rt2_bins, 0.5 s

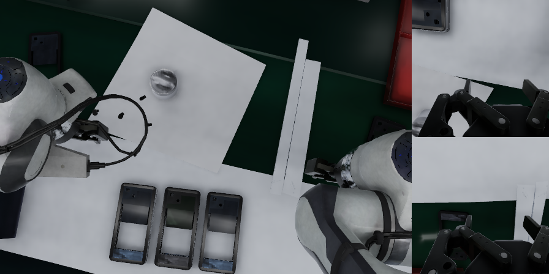R 493 -257 73, 3 -3 -100, 4 100 -3, 88. L 445 290 74, -2 1 -100, -21 98 1, 88. Camera 346 -15 898, 20 5 -98, 24 -97 0

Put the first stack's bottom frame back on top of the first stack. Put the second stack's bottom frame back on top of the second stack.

0 147 106 128 129 129 123 0 160 160 128 128 127 133 0
